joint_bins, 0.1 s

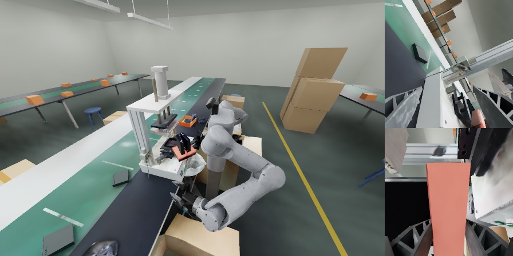R joints 36 40 -102 -131 102 12 25, 215 -37 210, 58 82 -1, 0 -1 -100, 30. L joints 158 -88 -133 -120 -78 33 -51, 188 323 214, 95 -30 -7, -6 -43 90, 66. Camera -40 693 857, 26 -81 -52, -95 -30 0

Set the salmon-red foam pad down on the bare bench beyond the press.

133 131 123 128 128 129 125 57 129 125 130 126 128 128 129 204
